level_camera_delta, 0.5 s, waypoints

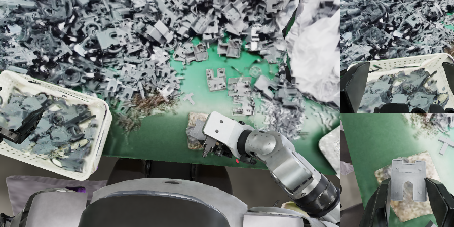R 78 685 70, -59 77 24, 41 3 91, 38. L -268 541 109, 38 58 73, 89 -1 -45, 81. Camera 723, 0 99 16, 100 0 0

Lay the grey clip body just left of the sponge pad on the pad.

R504512501502510500518 L500500500
